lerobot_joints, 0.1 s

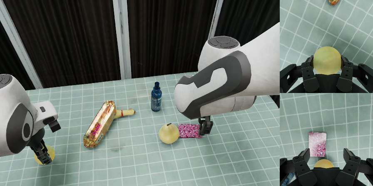R joints 3 10 5 -140 -2 150 54, 486 -179 103, 0 0 -100, -100 -2 0, 70. L joints 22 4 -11 -156 3 160 19, 394 330 73, 0 0 -100, -82 -58 0, 52. Camera 36 5 755, 67 2 -74, 0 -100 -2
{"right_j1.pos": 2.6, "right_j2.pos": 10.3, "right_j3.pos": 5.5, "right_j4.pos": -139.6, "right_j5.pos": -2.2, "right_j6.pos": 150.0, "right_j7.pos": 53.9, "right_grip.pos": 82, "left_j1.pos": 22.3, "left_j2.pos": 4.3, "left_j3.pos": -10.6, "left_j4.pos": -155.9, "left_j5.pos": 2.7, "left_j6.pos": 160.2, "left_j7.pos": 19.3, "left_grip.pos": 61}

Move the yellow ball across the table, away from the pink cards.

{"right_j1.pos": 3.0, "right_j2.pos": 13.2, "right_j3.pos": 5.3, "right_j4.pos": -137.6, "right_j5.pos": -3.1, "right_j6.pos": 151.0, "right_j7.pos": 55.0, "right_grip.pos": 82, "left_j1.pos": 23.1, "left_j2.pos": 6.0, "left_j3.pos": -9.4, "left_j4.pos": -154.9, "left_j5.pos": 3.4, "left_j6.pos": 160.8, "left_j7.pos": 20.2, "left_grip.pos": 35}
